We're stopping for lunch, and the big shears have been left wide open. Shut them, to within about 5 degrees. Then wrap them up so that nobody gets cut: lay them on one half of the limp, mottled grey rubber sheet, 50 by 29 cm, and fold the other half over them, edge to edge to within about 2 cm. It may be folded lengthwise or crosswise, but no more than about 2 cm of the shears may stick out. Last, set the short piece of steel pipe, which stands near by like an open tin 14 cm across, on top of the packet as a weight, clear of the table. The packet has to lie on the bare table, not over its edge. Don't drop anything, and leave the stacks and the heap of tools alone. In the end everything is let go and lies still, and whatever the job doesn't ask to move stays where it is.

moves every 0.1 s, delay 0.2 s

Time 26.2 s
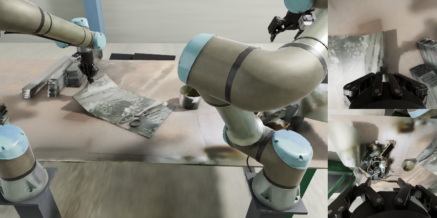C535 R614580479501588547400500502087 L399659548500600500414500550010

L499498501
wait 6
L509495498500500501491
L530482490500500504491
L560463477501500508491
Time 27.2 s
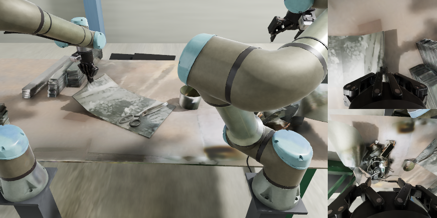C535 R614580479501588547400500502087 L399658548500600500414500550010

L583447462503500512491
L592436450505500514491
L588433442508501513491
L576436441509501511491
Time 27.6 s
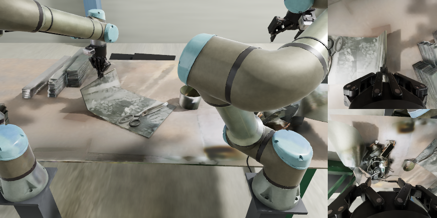C535 R614580479501588547400500502087 L420644539489599502414489550009

L558447448509501508491
L537465464506501505491
L516485482503501502491
L505498494
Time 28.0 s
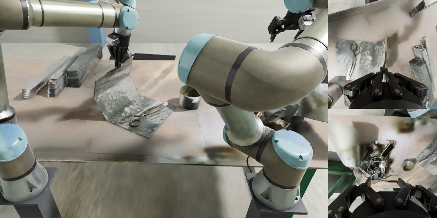C535 R614580479501588547400500502087 L444624521476596512417474549009

L501502498
L501502498
L501502498
L501502498
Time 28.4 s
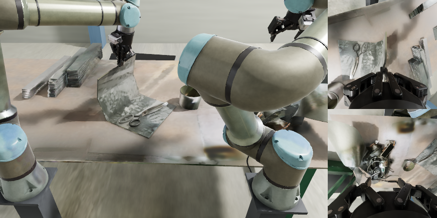C535 R614580479501588547400500502087 L448619517475596515418471548009

L501502499
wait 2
L508506498500499502491
L528521493500499506491
L556542484502498511491
L579561473504499515491
L590573462508499518491
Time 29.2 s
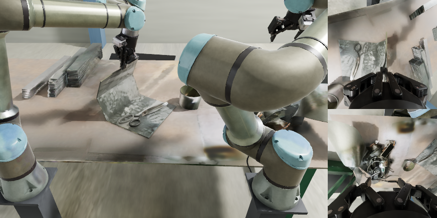C535 R614580479501588547400500502087 L454624515471594515418467548009

L590577453511501518491
L581574449513502516491
L564562454512503512491
L539541468509502508492
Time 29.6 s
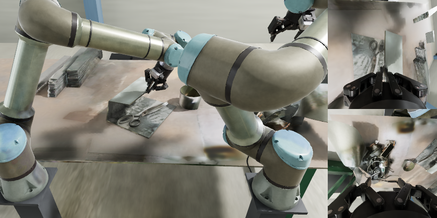C535 R614580479501588547400500502087 L481647503453586521426449544009

L516519485504501503492
L503505496
hold
hold
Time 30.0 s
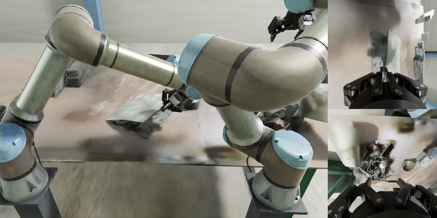C535 R614580479501588547400500502087 L498664490444576533434436539009

hold
hold
hold
hold
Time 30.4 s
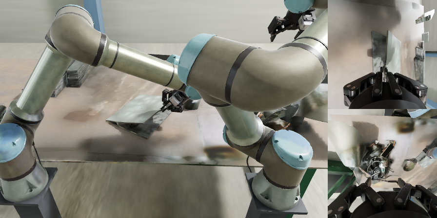C535 R614580479501588547400500502087 L498664489445577532434436539009

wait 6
L501505501
L502511500501500501491
L504516500
L504517500501500502491
L504516501
L503516500501500502491
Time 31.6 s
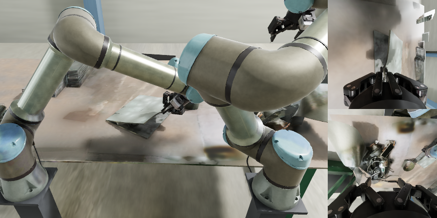C535 R614580479501588547400500502087 L499668489444576533434435538009

L503514500
L503511501
L503508501
L502508501
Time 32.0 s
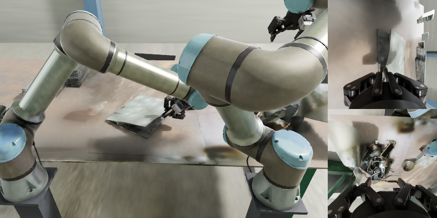C535 R614580479501588547400500502087 L500673489442575533436433538009

L502506501
L501505501
L501503501501500500519
L501502501501500500519
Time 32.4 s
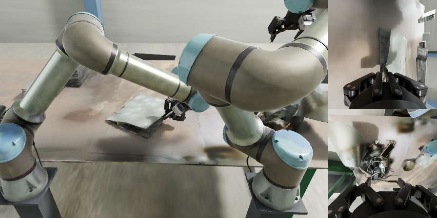C535 R614580479501588547400500502087 L500675489442575533436433538009

L501501501501500500519
L501501501500500500510
hold
hold
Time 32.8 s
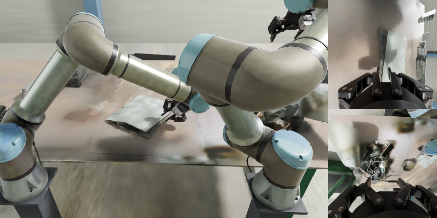C535 R614580479501588547400500502087 L501676489442574534436433537028

hold
hold
hold
hold
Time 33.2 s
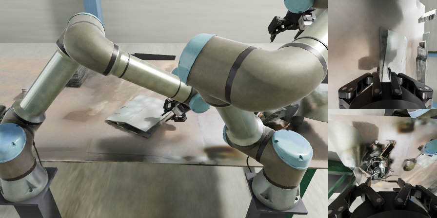C535 R614580479501588547400500502087 L501676489442574534436433537028

hold
L503495498500500500517
L506490496500500500517
L508486494500500500516
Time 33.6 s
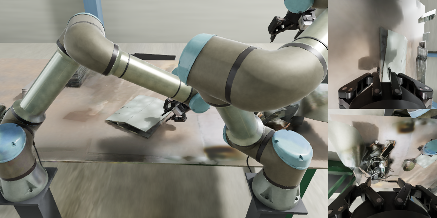C535 R614580479501588547400500502087 L501676489442574534436433537028

L509485494
L509484494
L507489496
L504494497
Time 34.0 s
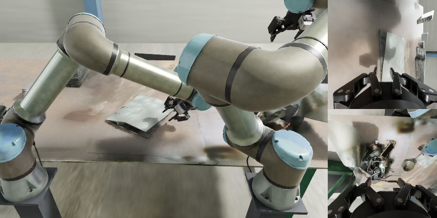C535 R614580479501588547400500502087 L503672488442574534436433537045

L501497499
L500498499
L500498499
hold
hold
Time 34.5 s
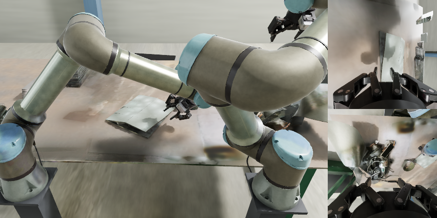C535 R614580479501588547400500502087 L504670487442574534436433537045

L497496502
L489486510499498498500
L476471522497496495500
L461456534496494491500
L446443540495492488500
L431433544496491486500
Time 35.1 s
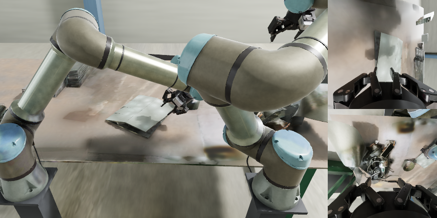C535 R614580479501588547400500502087 L501665490443576532434435537045

L417425544496490484500
L404421540498491482500
L392419532499491481500
L383421522501491480500
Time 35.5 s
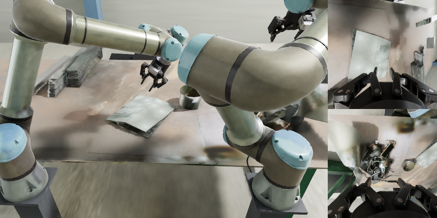C535 R614580479501588547400500502087 L474639507456588521418452531045

L379425510503491480500
L378431497506492480500
L381437485509493482500
L388444474511494484500
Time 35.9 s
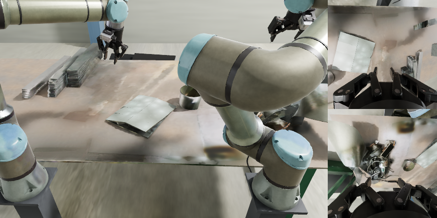C535 R614580479501588547400500502087 L432610514478596519406474521045

L398452466512494486500
L410461461512495488500
L424469459512496490500
L438476461511497492500
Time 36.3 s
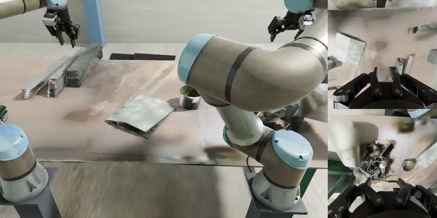C535 R614580479501588547400500502087 L392590505495595531401491511045

L452482465510497494500
L465488474508497496500
L480494483505498498500
L491498493
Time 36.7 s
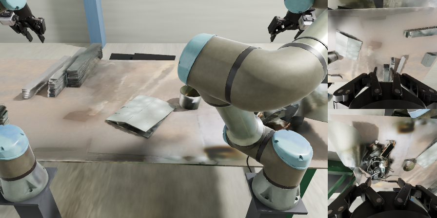C535 R614580479501588547400500502087 L371581491503590543400500506045

L498500498
hold
hold
hold
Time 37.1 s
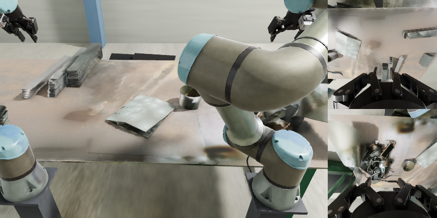C535 R614580479501588547400500502087 L367580488504589546400501505045

R500502503
R498508512498500503500
R495518526495501506500
R489529541492501509500
R481540553490502510500
R469553561488502510500
R456565565486502509500
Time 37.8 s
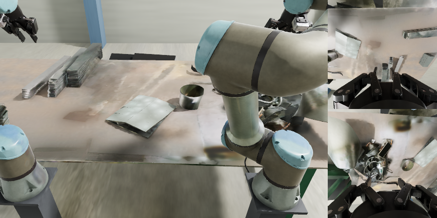C535 R611587489495591541400493504087 L367580488503589546400501505045

R442576564485502507500
R430585558484503506500
R420591548484503503500
R417591536485503501500
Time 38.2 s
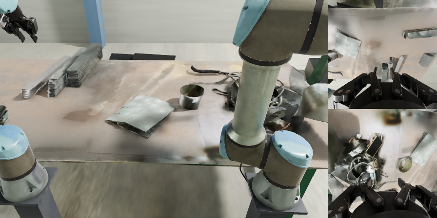C535 R594611512485596525402483509087 L367580488503589546400501505045

R419587523487502499500
R429576512489502498500
R444560505492501498500
R465537502495501499500
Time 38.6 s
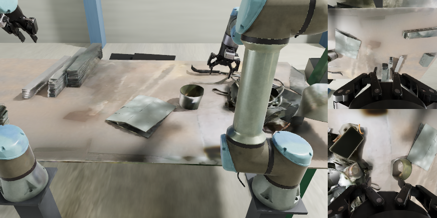C535 R565643524485599508402484515087 L367580488503589546400501505045

R484517501
R496504501
hold
hold
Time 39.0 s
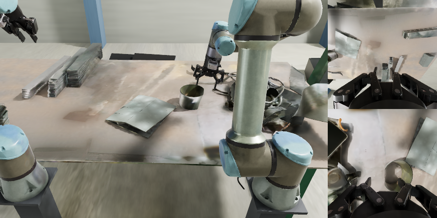C535 R553656525486599502402486517087 L367580488503589546400501505045

hold
R498506501501500502482
R497512500501500505482
R496517500501500508483
R498512499501500506500
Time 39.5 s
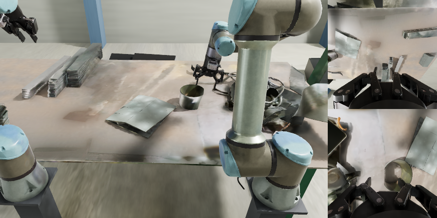C535 R553657526485599503403484517079 L367580488503589546400501505045

R498512500501500503474
R498513499500500500474
R497516500500500500475
R496517499499500500490
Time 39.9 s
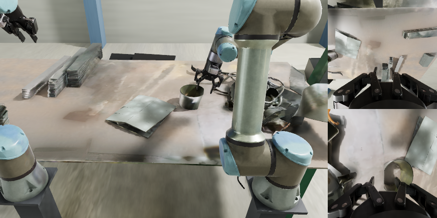C535 R552661526478598504404478517069 L367580488503589546400501505045

R497515499
R497511499499500500494
R498508499500500500494
R499505499500500500460
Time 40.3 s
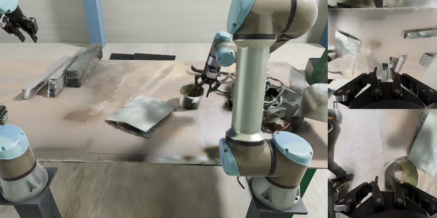C535 R551667526478598503404478517043 L367580488503589546400501505045

R500503499500500500461
R500501499500500500462
R500501499500500500474
R500501499500500500490
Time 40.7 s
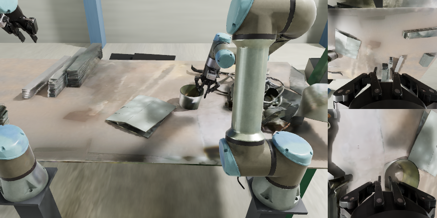C535 R551669526478598504404478517018 L367580488503589546400501505045

R501499498
R500499499
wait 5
R500493500
R500487500
R500482501
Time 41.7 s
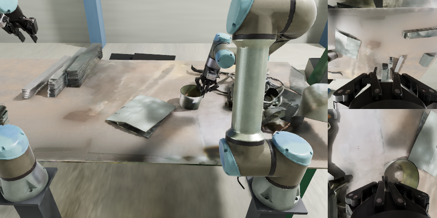C535 R550669526478598504404478517004 L367580488503589546400501505045

R500482501
R500482501
R500481501
R500481502
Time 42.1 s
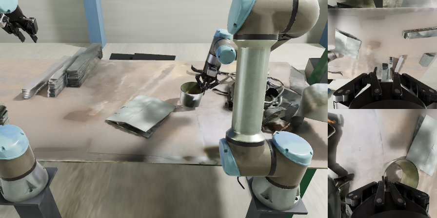C535 R551663525478598503404478517004 L367580488503589546400501505045

R500481502
R500482502
R500482501
R500486501
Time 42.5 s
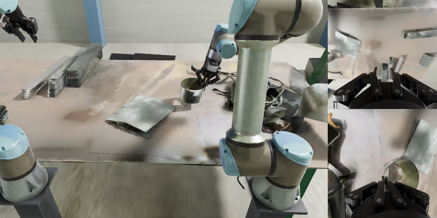C535 R551657525478598503404478517004 L367580488503589546400501505045

R500492501
R500497501
R500498501
R500498501
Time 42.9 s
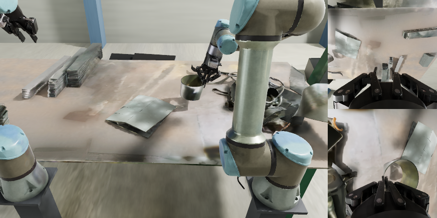C535 R551653525478598503404478517004 L367580488503589546400501505045

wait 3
R495500499
R483501494500502500496
R465503486501505500496
R449505476501509500496
R437506467502511501496
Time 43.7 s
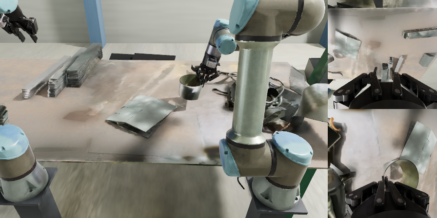C535 R547653525478598504404478518004 L367580488503589546400501505045

R430506459502512502496
R427506451502512503496
R429506446502513504496
R434505444501513505496
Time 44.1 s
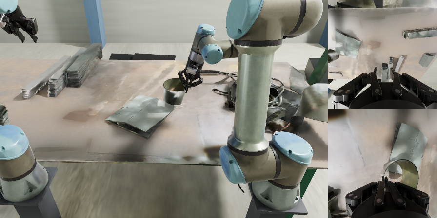C535 R524655513478597510408476530004 L367580488503589546400501505045

R443504445501512506496
R454503451500509505496
R466503460500507504496
R479502474500505502496
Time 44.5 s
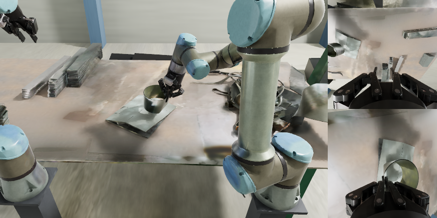C535 R501656493473595515415469543004 L367580488503589546400501505045

R491501488
R499501496
hold
hold
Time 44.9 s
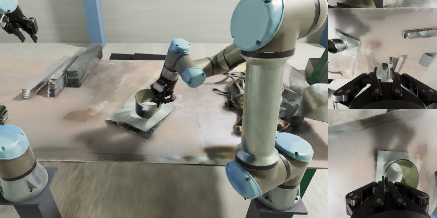C535 R494656485472594517419467548004 L367580488503589546400501505045

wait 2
R500506500
R500512500
R500518500
R500519499
R500512499
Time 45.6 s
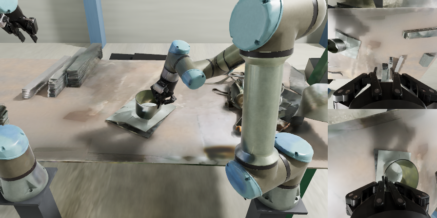C535 R494658485472594517419467548004 L367580488503589546400501505045

R500508499
R500507500
R500507500
R500506499
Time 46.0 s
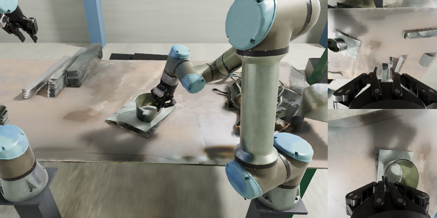C535 R494662485472594517419467548004 L367580488503589546400501505045

R500504498499499500536
R500504498499499500536
R500503498499499500536
R501503499499500500524
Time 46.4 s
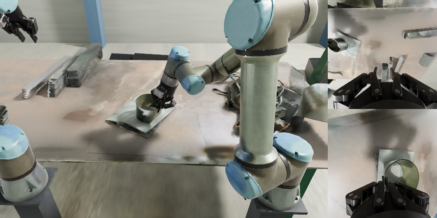C535 R494663485471594517419466548010 L367580488503589546400501505045

R501503499499500500511
R501503499
R501502499
hold
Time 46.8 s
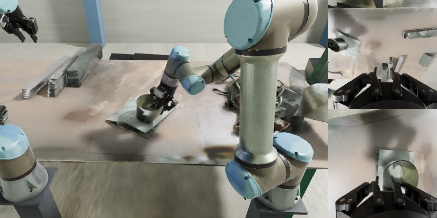C535 R494664485471594517419466547040 L367580488503589546400501505045

hold
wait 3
R501494499500500500520
R503489498500500500520
R504483498501500500519
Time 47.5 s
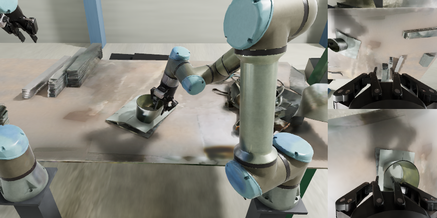C535 R494664485471594516418467548040 L367580488503589546400501505045

R505482498501500500506
R505482498
R505483497
R504483498
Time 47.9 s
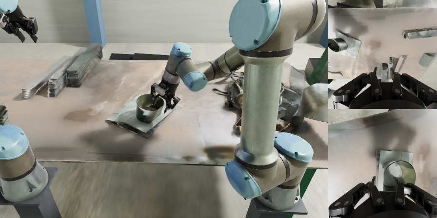C535 R496659484471594516418467547059 L367580488503589546400501505045

R503484499
R501489500
R500494501
R499497501
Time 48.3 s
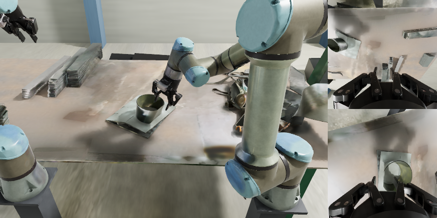C535 R497654483472594516418467548059 L367580488503589546400501505045

R499497501
R499497501
R499498501
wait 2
R500497502
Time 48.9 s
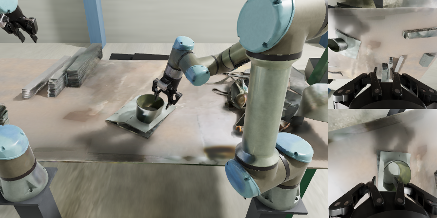C535 R497653483471594517418467547059 L367580488503589546400501505045

R501492506499501498500
R503484512497501496500
R506475517496501493500
R508468518495500491500
R511461518495500490500
R513455516494500490500
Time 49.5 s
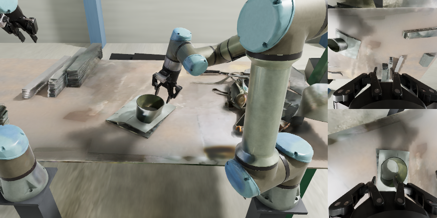C535 R498647487477596514417473549059 L367580488503589546400501505045

R516452512494500490500
R517450508494500490500
R518452504494500490500
R516457502495500492500
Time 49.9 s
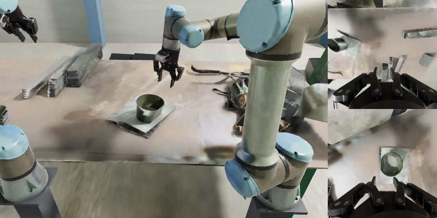C535 R503630492489599506415488551059 L367580488503589546400501505045

R514467500496499493500
R509480499498499496500
R505491499
hold
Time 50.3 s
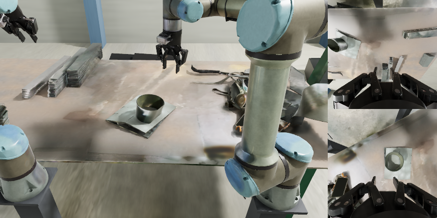C535 R509615493499600501414499551059 L367580488503589546400501505045

hold
hold
hold
hold
